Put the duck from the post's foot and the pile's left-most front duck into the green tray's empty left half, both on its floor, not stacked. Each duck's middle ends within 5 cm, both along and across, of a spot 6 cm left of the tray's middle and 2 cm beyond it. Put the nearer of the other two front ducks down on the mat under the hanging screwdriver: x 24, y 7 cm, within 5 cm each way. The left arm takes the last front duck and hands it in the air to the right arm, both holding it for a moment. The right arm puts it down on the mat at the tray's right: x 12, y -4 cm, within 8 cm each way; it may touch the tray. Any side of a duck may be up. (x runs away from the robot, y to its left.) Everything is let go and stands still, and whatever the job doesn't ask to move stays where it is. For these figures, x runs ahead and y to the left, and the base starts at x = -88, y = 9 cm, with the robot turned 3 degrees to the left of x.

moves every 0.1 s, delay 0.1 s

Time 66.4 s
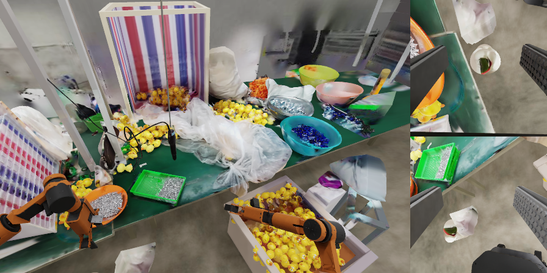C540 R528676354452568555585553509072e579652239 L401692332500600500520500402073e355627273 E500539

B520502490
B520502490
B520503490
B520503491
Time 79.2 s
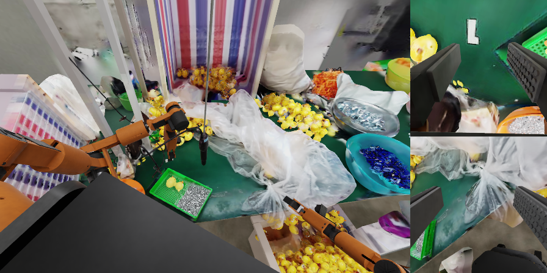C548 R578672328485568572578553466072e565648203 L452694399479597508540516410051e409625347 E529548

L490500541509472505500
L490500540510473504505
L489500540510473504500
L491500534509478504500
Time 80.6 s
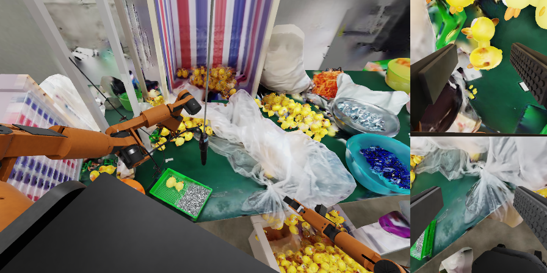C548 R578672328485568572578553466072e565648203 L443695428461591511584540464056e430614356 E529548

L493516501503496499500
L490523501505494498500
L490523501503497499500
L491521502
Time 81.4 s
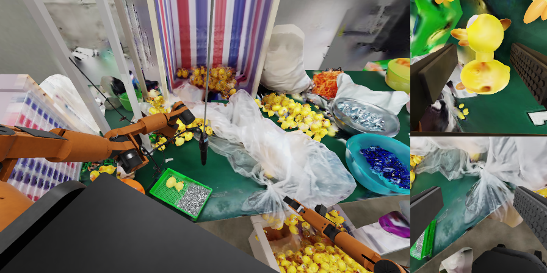C548 R578672328485568572578553466072e565648203 L437709429462591513587541473051e428617354 E529548

L500500501500500500460
L500500500500500500468
L500500500500500500468
L500500500500500500468
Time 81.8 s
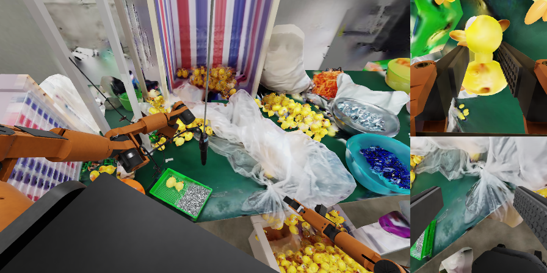C548 R578672328485568572578553466072e565648203 L437709429462591513587541473032e429616355 E529548

L501493499
L502487498
L504476495
L506465492499501500490
L507470484496507500490
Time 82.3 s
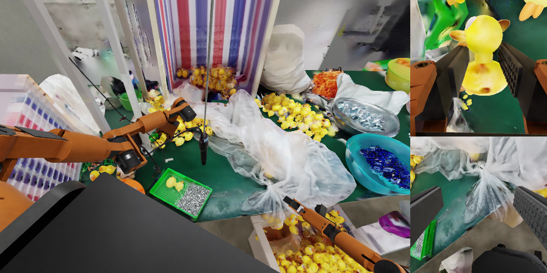C548 R578672328485568572578553466072e565648203 L439701428462591513587541472032e426618354 E529548

L508478477494511499490
L508490466491517498490
L509498459488523497490
L508501455488525497490
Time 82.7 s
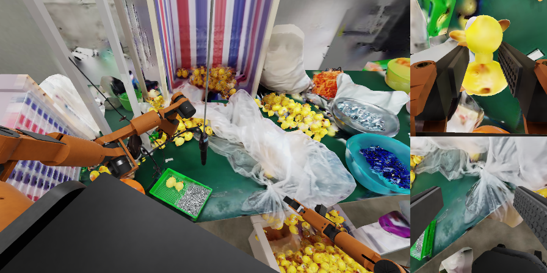C548 R578672328485568572578553466072e565648203 L443693416467594511579534449032e419622351 E529548

L508501455488526497490
L508501455488526496490
L508500455489526496490
L508501454490526496490
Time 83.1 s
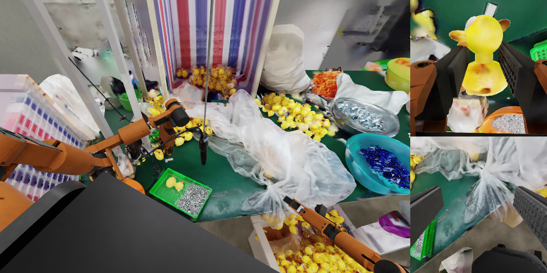C548 R578672328485568572578553466072e565648203 L448693397476597506553518417032e409627345 E529548

L509501455490526495490
L509500455491527494490
L508501455492527494490
L508501455492527494490
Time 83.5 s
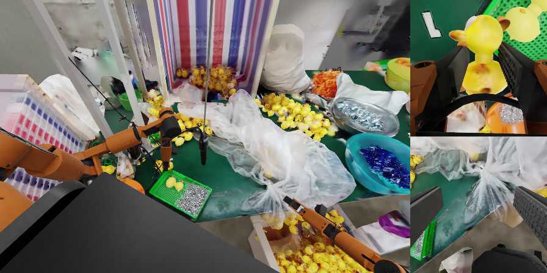C548 R578672328485568572578553466072e565648203 L452693378485599500514502401032e400629340 E529548

L509500455493527493490
L508501458494524494490e485505488
L507502462495522494490e488504489
L505513474497515495490
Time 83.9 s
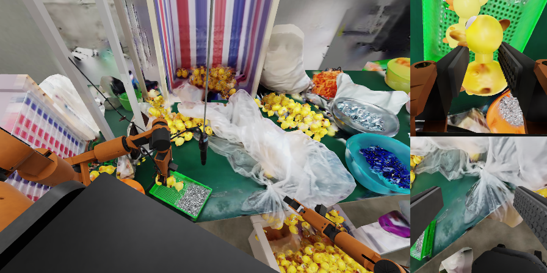C548 R578672328485568572578553466072e565648203 L456693359494600494474493404032e393630336 E529548

L502523484498509498490
L501526492499504499490
L500526498
L499521499
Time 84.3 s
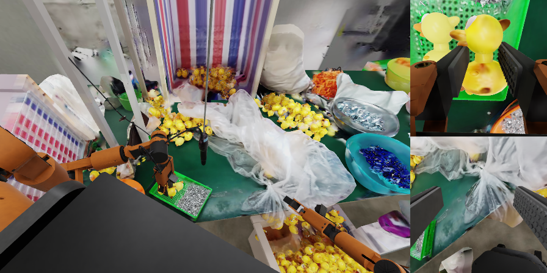C548 R578672328485568572578553466072e565648203 L458702353497600493462492408032e390632332 E529548

L500515499
L500508500500500500514
L500502500500500500514
L500500500500500500513
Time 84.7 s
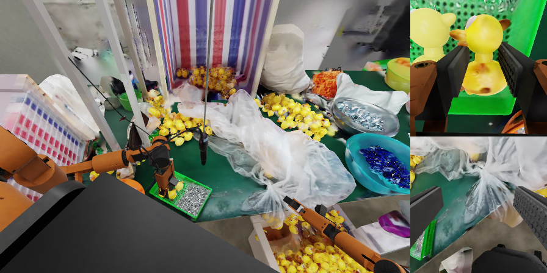C548 R578672328485568572578553466072e565648203 L457708353497600493462492408036e389633330 E529548

L500500500500500500505
hold
hold
L500493500
L500486500
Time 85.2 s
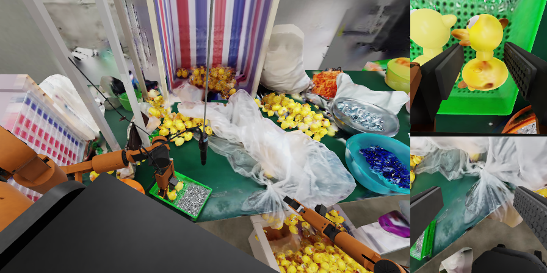C548 R578672328485568572578553466072e565648203 L457707353497600493462492408043e389633330 E529548

L500474501
L500463501500499500500
L501471509502491500500
L501482517503485501500
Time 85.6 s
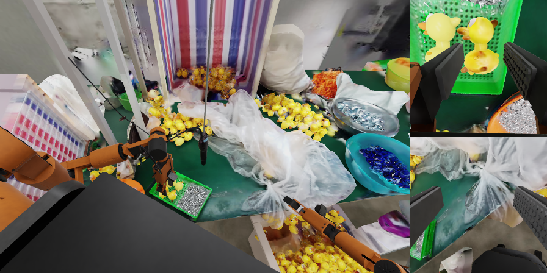C548 R578672328485568572578553466072e565648203 L458696354498600493465493407043e390632333 E529548

L501492525504477501505
L502499533506470500505
L502501535506467499507
L503501536506465498505
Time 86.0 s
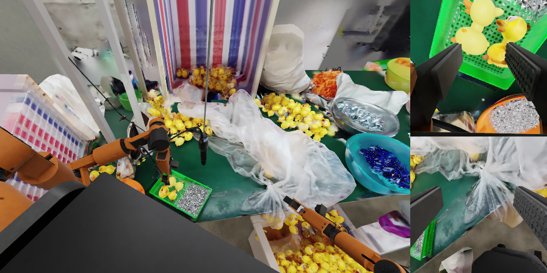C548 R578672328485568572578553466072e565648203 L458693365498600499504499400047e395633332 E529548

L503501537505465497507
L503501537505466497505
L502501537505466496506
L502501537505465495505
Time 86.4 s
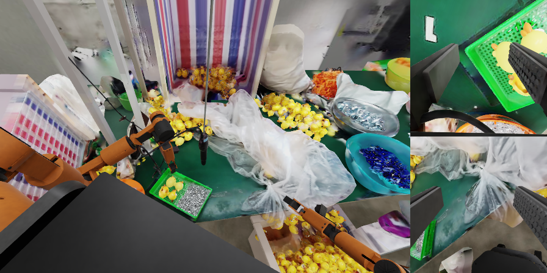C548 R578672328485568572578553466072e565648203 L458694382501600507556506417054e402636330 E529548

L503501537505465495506
L503501537505466494505
L503500537505466493506
L503500537504466493505
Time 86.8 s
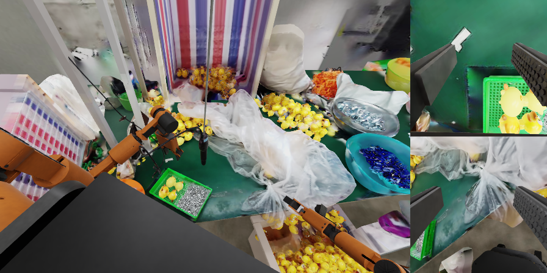C548 R578672328485568572578553466072e565648203 L459694398503599516591504459059e411638328 E529548

L503501537504466492507
L503501537504467491505
L503501536504467490506
L503500537504467489505
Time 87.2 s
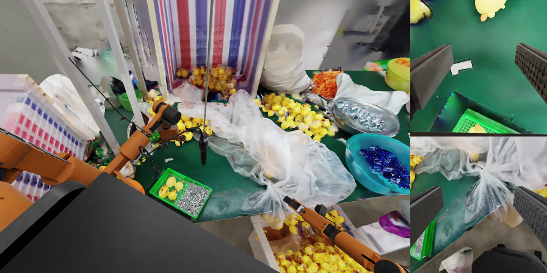C548 R578672328485568572578553466072e565648203 L460695414505597524599492512065e422637329 E529548

L502500531503473491505
L502499525502479493500
L502500518501484494500
L502500514501488495500
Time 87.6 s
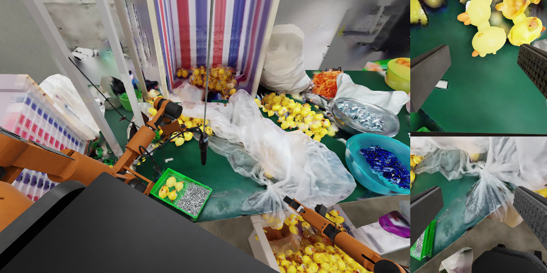C548 R578672328485568572578553466072e565648203 L460695427507595530585479548069e430635330 E529548

L501499507501494498500
hold
hold
hold
